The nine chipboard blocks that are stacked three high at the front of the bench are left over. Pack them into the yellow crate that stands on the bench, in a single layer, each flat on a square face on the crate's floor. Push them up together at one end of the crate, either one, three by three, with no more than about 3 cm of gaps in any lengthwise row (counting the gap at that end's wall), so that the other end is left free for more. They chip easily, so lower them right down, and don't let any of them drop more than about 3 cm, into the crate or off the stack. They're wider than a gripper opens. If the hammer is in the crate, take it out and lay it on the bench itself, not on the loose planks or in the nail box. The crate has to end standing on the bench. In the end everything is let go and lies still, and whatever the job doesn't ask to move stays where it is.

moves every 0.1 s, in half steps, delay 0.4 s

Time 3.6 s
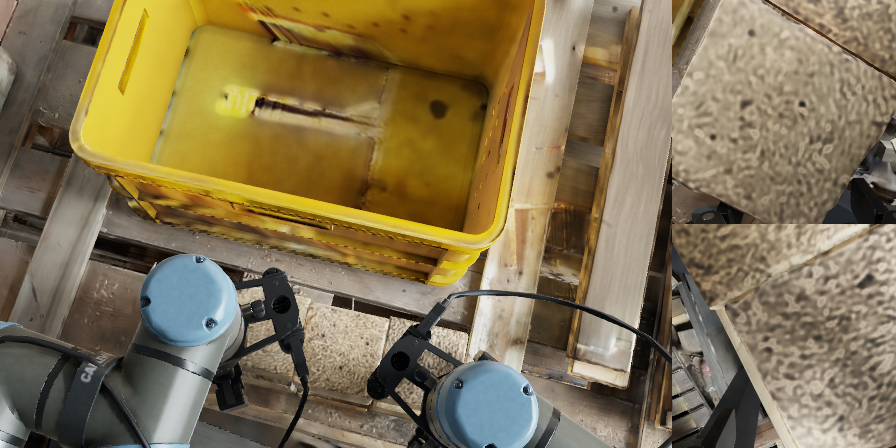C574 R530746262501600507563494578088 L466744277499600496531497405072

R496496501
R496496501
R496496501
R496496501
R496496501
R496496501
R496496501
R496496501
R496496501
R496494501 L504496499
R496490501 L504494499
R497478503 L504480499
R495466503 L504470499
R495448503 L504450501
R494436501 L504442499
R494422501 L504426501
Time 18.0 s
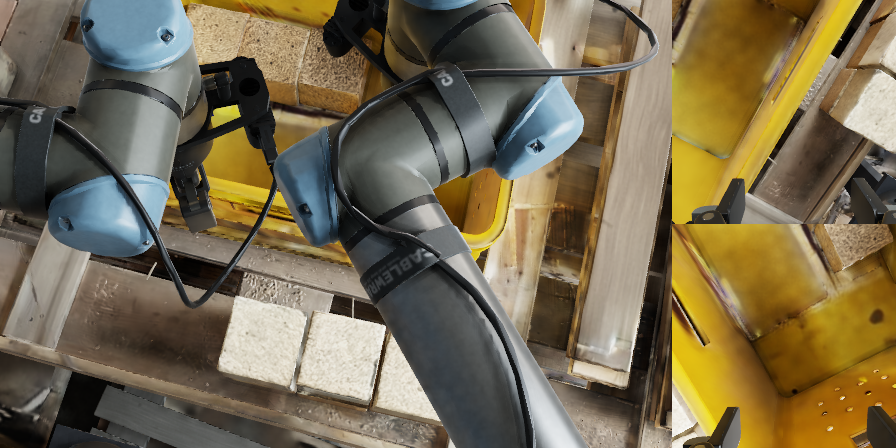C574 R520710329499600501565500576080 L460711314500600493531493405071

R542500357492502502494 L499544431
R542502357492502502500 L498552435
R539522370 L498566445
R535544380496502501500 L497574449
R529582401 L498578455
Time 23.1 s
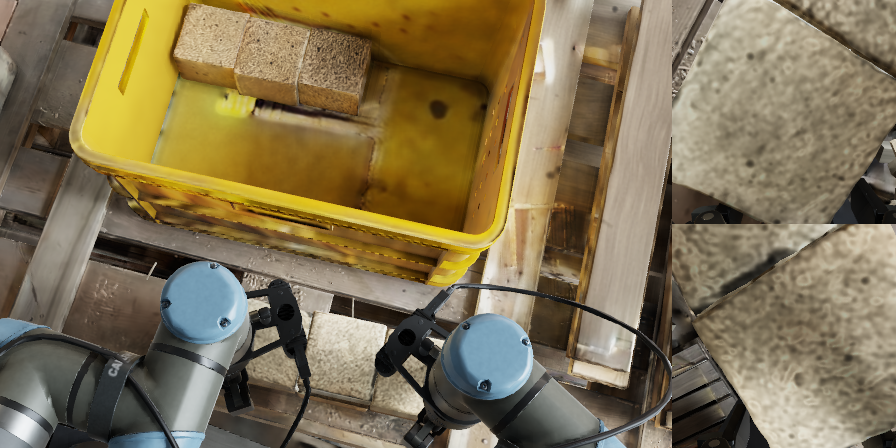C574 R531762262498600492567508574072 L466762276499600491531492405072

R495422503 L504426501
R495416503 L504418501
R495410503 L502412500
R495410503 L502412500
R494410501 L502412500
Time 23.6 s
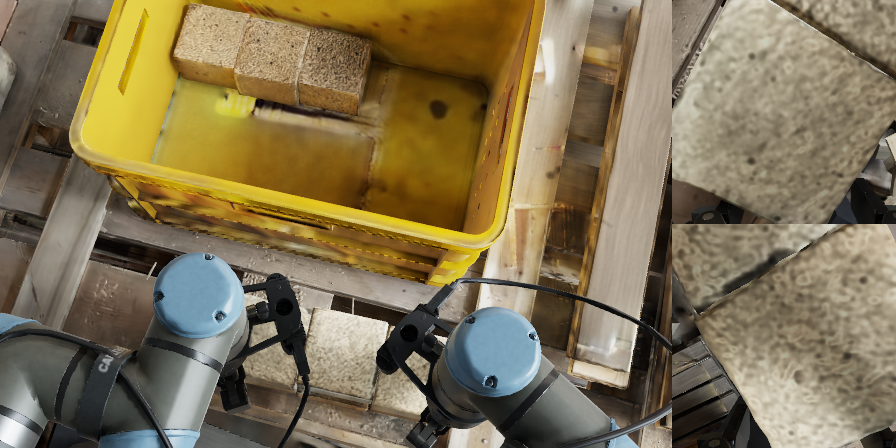C574 R531753262498600491567508574072 L466753276499600491531492405072

R494408501 L502410502
R495410503 L503412503
R495412507 L501414506
R493416516 L501420514
R491420525 L498422521
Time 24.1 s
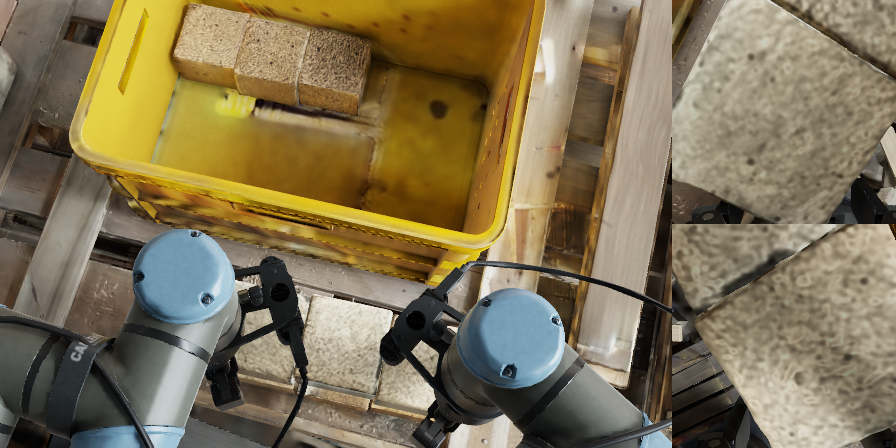C574 R531732262498600491567508574072 L466731276499600491532492405072

R486428540 L494430538
R485434551 L492436549
R480448568 L490450566
R481458578 L488458576
R475472592 L485474589
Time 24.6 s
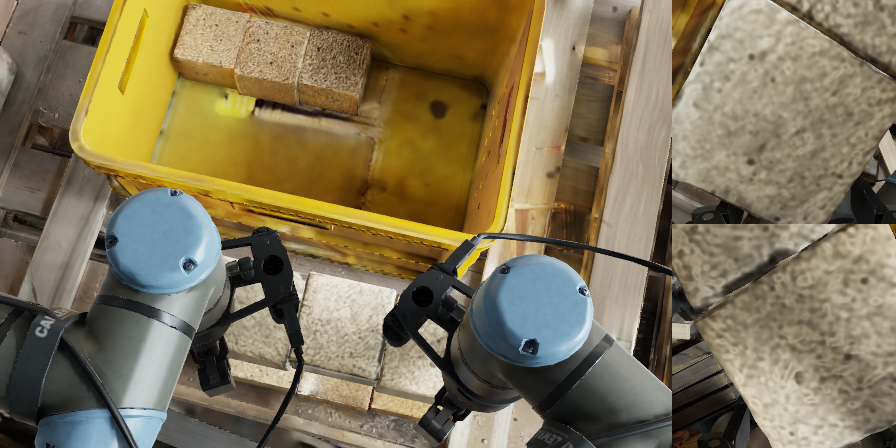C574 R530714266498600492567508574072 L465713280499600492532492405072

R473480600 L483482598
R471490609 L480492605
R470494611500502502500 L481496609500502500500
R470496613 L482498611
R470496613 L482498613
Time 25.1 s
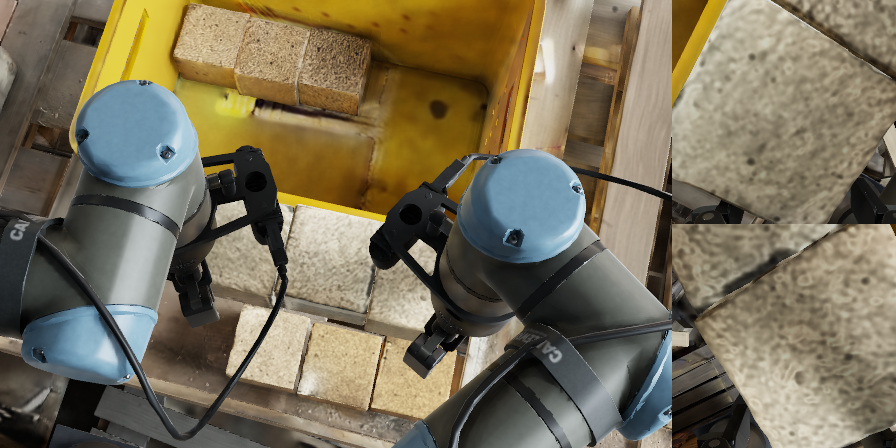C574 R527706281498600491567508574072 L462705296499600491532492405072

R468496616 L482498611
R468498614 L482500611
R468496614 L484500610
R468496614 L484498610
R468496612 L483498608
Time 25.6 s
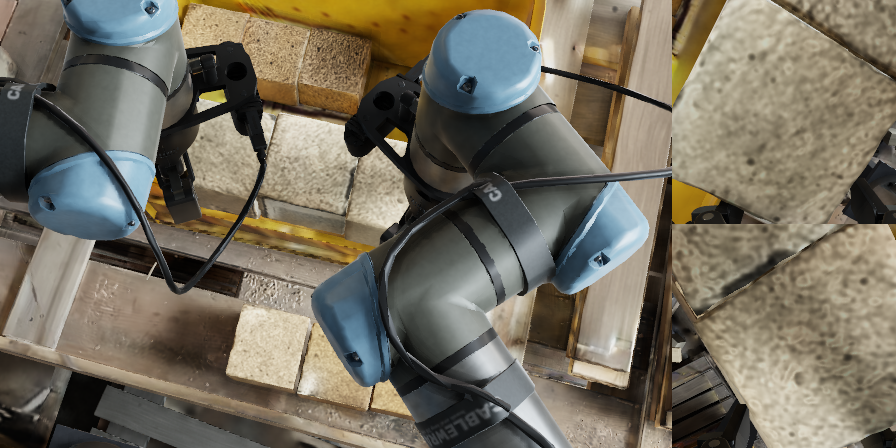C574 R521705309498600491568508573072 L456705323498600491531492405072

R467498608 L484498604
R469496591 L487500591500502498500
R474496577 L492500575
R477496552 L497500550
R482498539 L501498533
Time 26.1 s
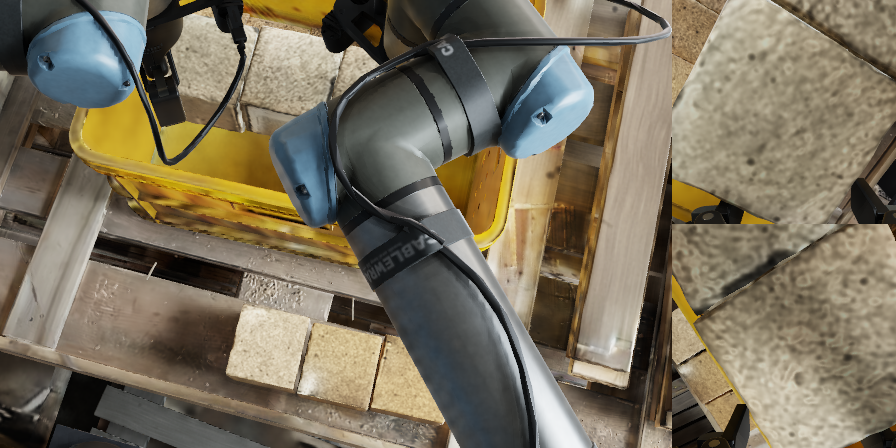C574 R516705334498600491568508573072 L451705348498600491531492405072

R485498518 L505498513
R488496509 L507498505
R488496501 L508500498
R488496501 L508500498
R488498501 L508500498
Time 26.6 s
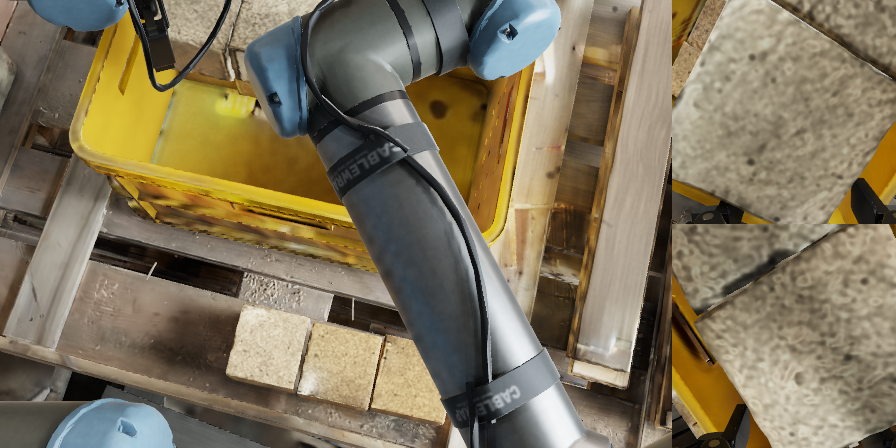C574 R513705346498600491568508573072 L448705360498600491531492405072

R488498501 L508500498
R488498501 L508500498
R488496503 L508500498
R488496503 L508500498
R488498501 L508500498
R488498501 L508500498
R488498501 L508500498
R488496501 L508500498
R488496501 L508500498
R488504501 L508506498
R488512501 L508514498
R488532501 L508536498
R488546501 L508550498
R490572500 L508574498
R490584500 L508586498
R490598500 L507602496
R488602501 L508606498
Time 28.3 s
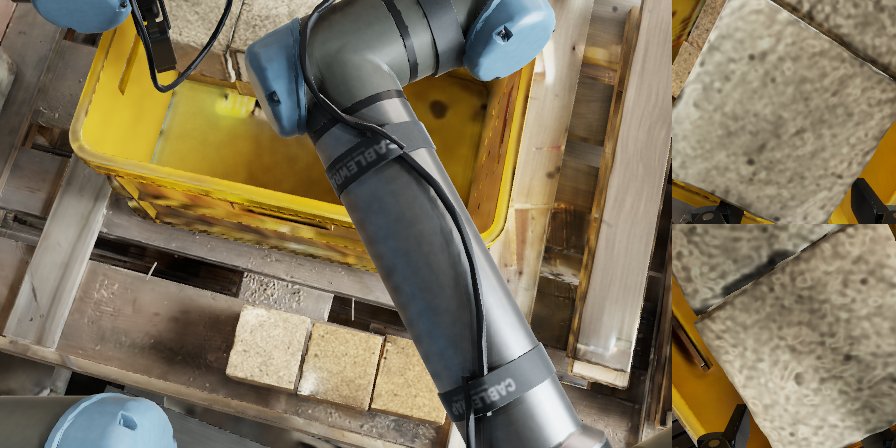C574 R513711346498600491568508573072 L448710360498600491531492405072

R490608500 L508610498
R490608500 L508610498
R490606500 L507608496
R490604500 L508606498
R488598501 L508600498
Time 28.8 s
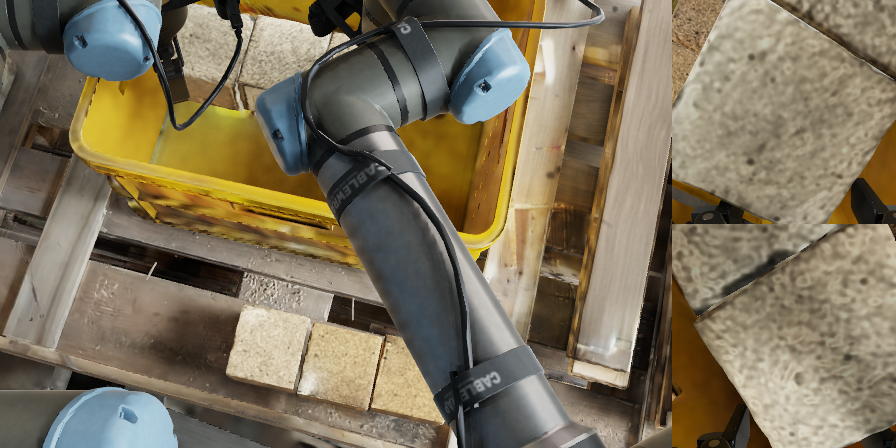C574 R513733346498600491568508573072 L448732360498600491531492405072

R488590501 L508592498
R490580502 L508582498
R490572502 L508576500
R491562506 L509564504
R492554510 L512558508
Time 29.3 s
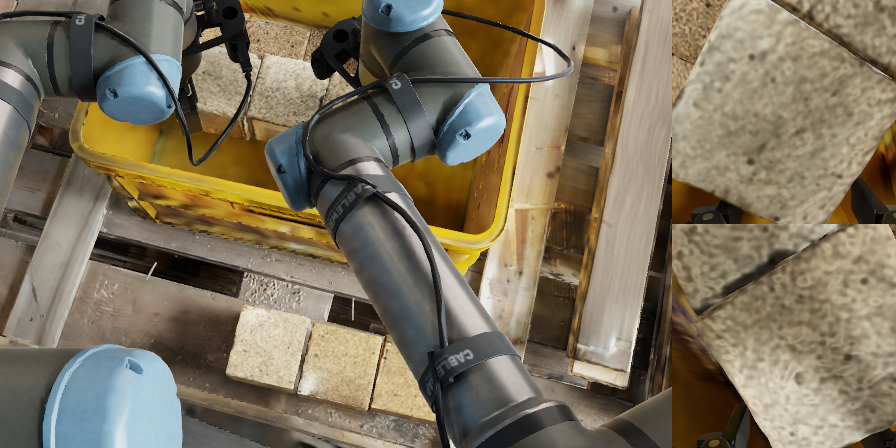C574 R513756346498600491568508573072 L448756360498600491531492405072

R494544518 L513546511
R494540520 L513542513
R494532520 L513534513
R494526518 L513532513
R493518514 L512522510
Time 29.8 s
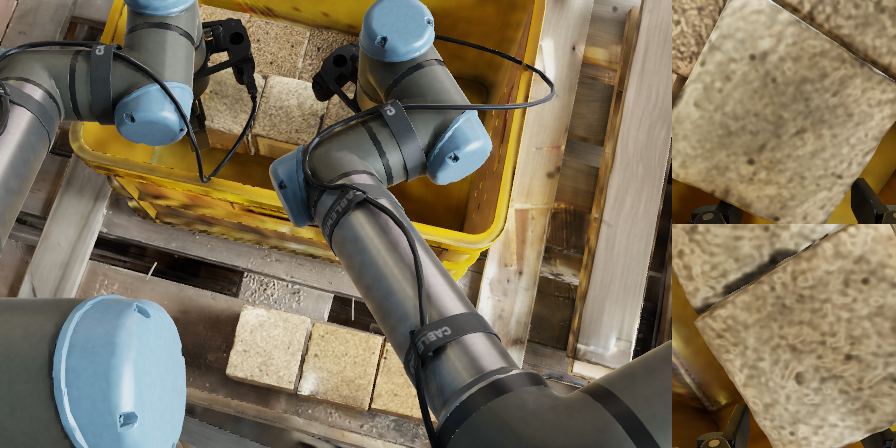C574 R513771347498600491568508573072 L448770362498600491531492405072

R492514510 L512518506
R492506508 L511510502
R491504506 L510508500
R491502504 L510504498
R491502504 L511504495
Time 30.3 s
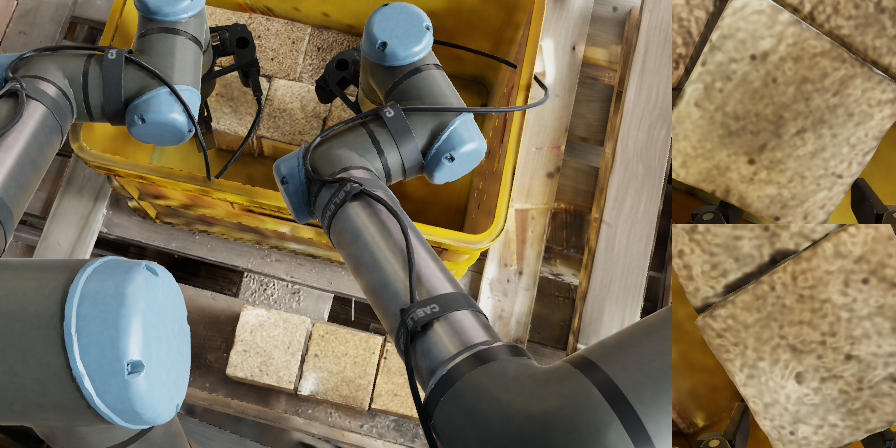C574 R514777349498600491568508573072 L449777364498600491531492405072

R490502502 L511504495
R490502502 L511504495
R490500502 L511504495
R490500502 L511504495
R492500502 L511504495
R492500502 L509504496
R492500502 L509504496
R492500502 L511502495
R492500502 L511502495
R492500502 L511504495
R492500502 L511504495
R494500501 L507504496
R496500501 L503504497
R500498500 L498496498
R502498500 L494488499
L492464500
R498498500 L493442504
R486498503 L497420503
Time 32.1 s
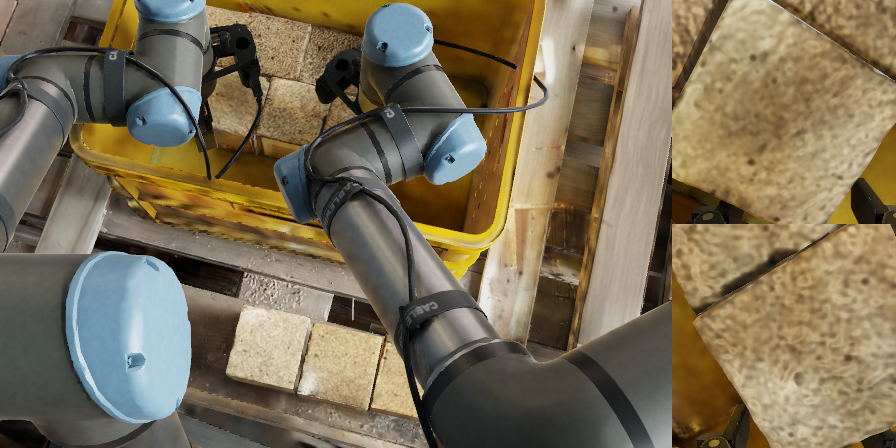C574 R514778350498600491568508573072 L449777365499600491530492405072

R475498506 L500412502
R459498509 L505394503
R455500510 L507382505
R455500510 L510374506
R459500509 L510376508
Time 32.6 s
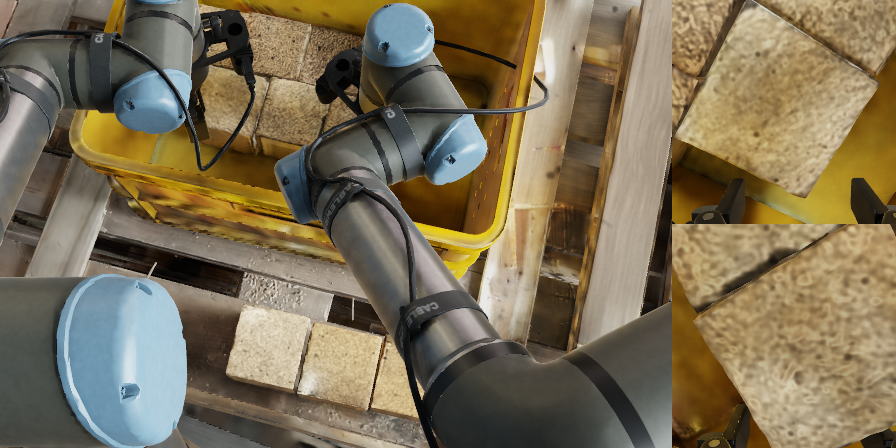C574 R512778350497600491568508573072 L448765365499600491530491405071

R467500507 L523380513502500500500
R473500506 L535384517504500499500
R480500504 L546386523
R484500503 L546388524504500499500
R492500502 L540410522
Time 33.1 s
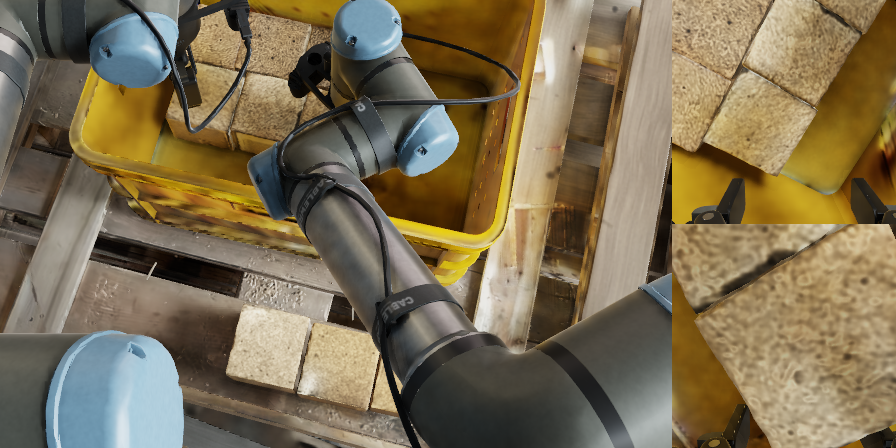C574 R504778352497600491568508573072 L450741366499600491530491405071

R496500501 L532432515
L516466509
L509486504
hold
hold
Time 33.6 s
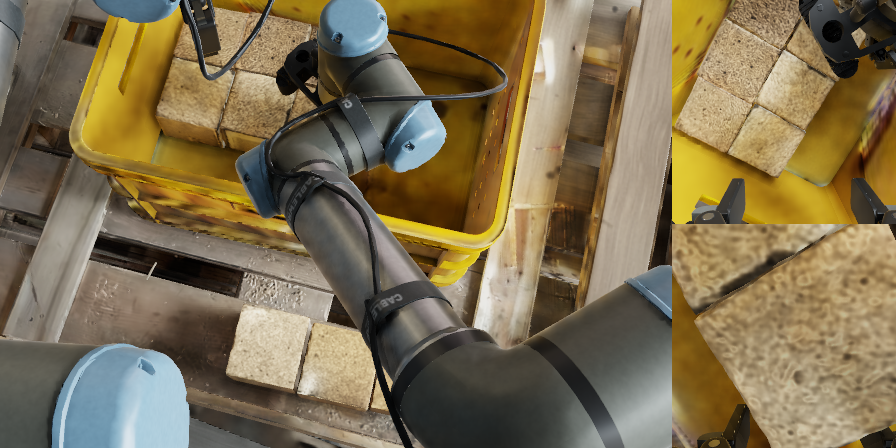C574 R501778353497600491568508573072 L459716371500600493530494405071

hold
R502484498 L501500487500496500500
R507466494 L503500475500492498500
R515422493 L504496454499484494500
R521390493 L506494445496478491500
R521362495 L504494427493470489500
R521358495 L506494419492466490500
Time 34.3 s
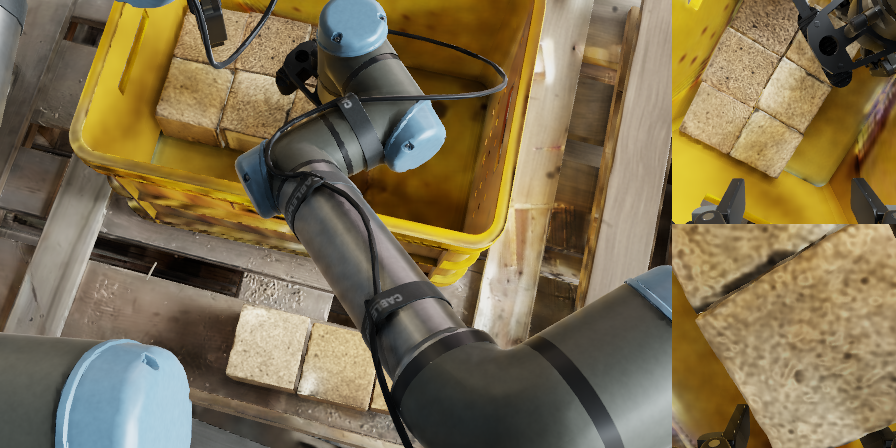C574 R501776352497600491567508573072 L460714370500600493532493406071

R520354498 L508492408492464490504
R522354497 L510492406492462490500
R520354498 L507492402489462488507
R520354498 L507494402487462489500
R523362491502498500500 L507492404485464489505
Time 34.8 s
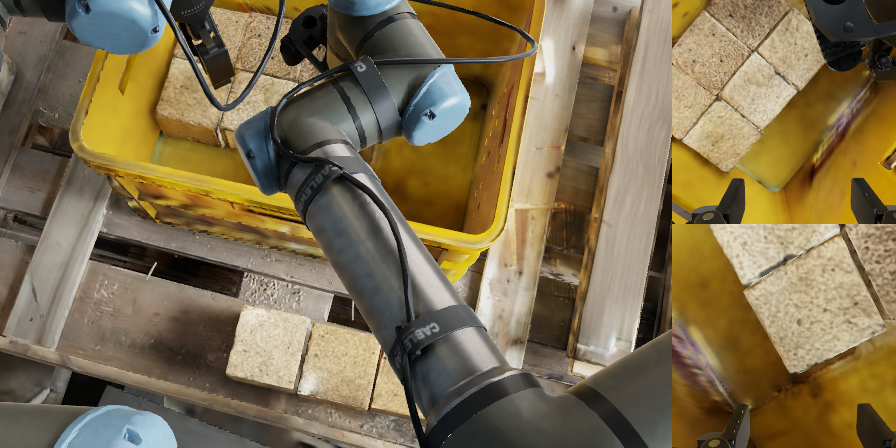C574 R505747351497600491567509573072 L462713354510599489552486416071

R527370484502494500500 L509494404486464491500
R538410451504478501500 L509492404486462491500
R547440424506464501500 L509494404486462491500
R559478388509448502500 L508494406483464489500
R561492378508442500500 L508496406481466490500
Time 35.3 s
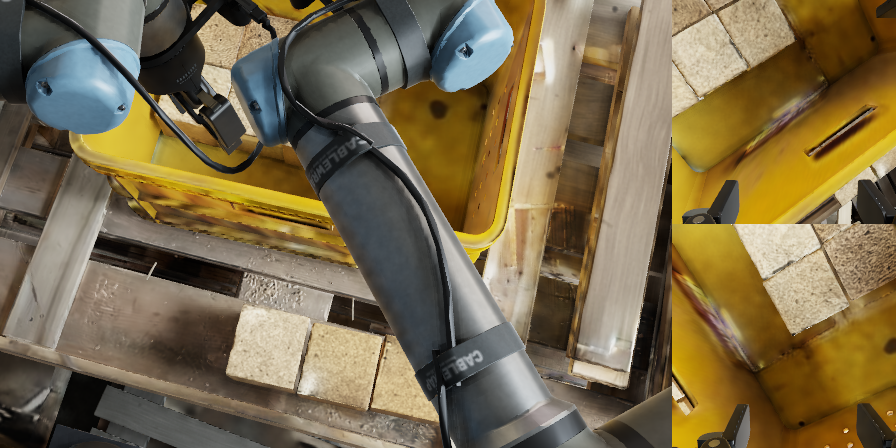C574 R509716349497600492566508575072 L464712332522596484572473436080

R565504369508438500500 L508502408482468492506
R563504371510438500500 L509506412484470493506
R563504369510438500495 L507524423487476495507
R563504369510438498495 L506536433489480496500
R563506371507438496494 L504560446493488497500
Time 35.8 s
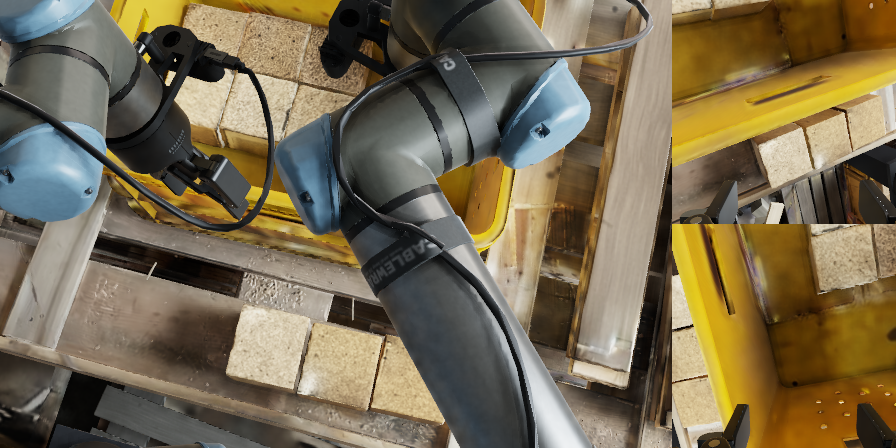C574 R521709326499600496533504594072 L466711310534592479584460463080

R562510375507440496500 L504570454496494499500
R552536394505452497500 L504582462
R542562413505464497500 L502584465
R529602444503482497500 L502588465
R520624463502492500500 L500588465
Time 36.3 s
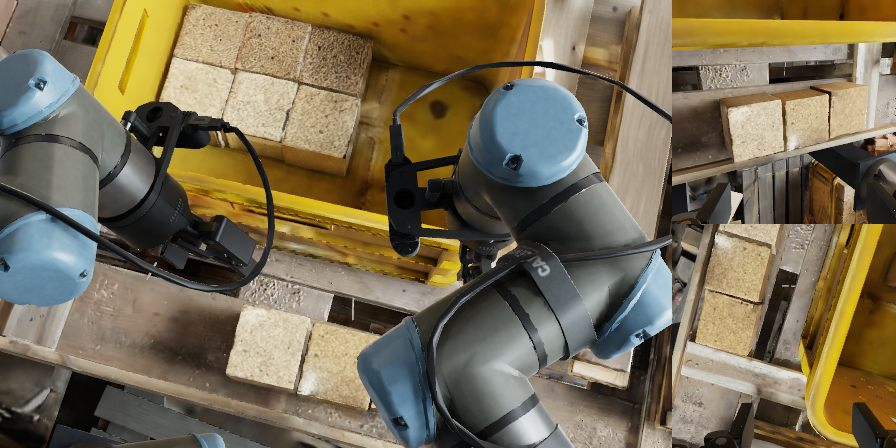C574 R535710297500600503484497599066 L468721295540589477587455478087

R515642476 L501586467
R513642477 L501584467
R513638477 L502572471
R513632477 L501564475
R510600481 L500548484
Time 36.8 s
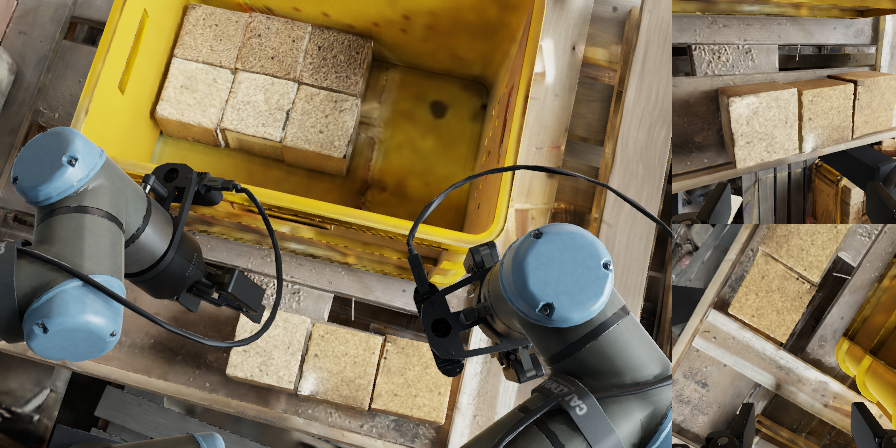C574 R541732284500600505468495595065 L469741287540589477587455479087

R510572488 L499538486
R505532495 L500518492
R503516497 L499508496
hold
hold
